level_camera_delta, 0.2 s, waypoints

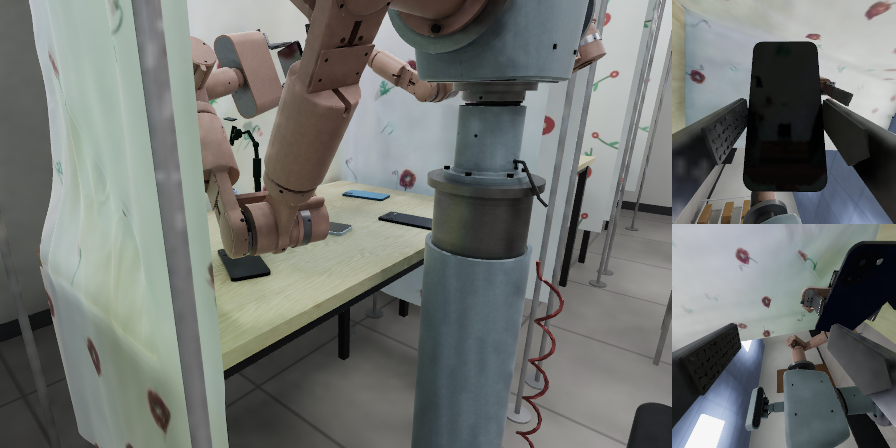R -63 -165 1048, -44 0 -90, 16 98 -8, 82. L -100 -64 967, 48 -21 85, -30 -95 -6, 69. Camera 315, 0 30 95, 100 0 0

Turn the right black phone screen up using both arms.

R500504498500500499500 L527520518497504513459
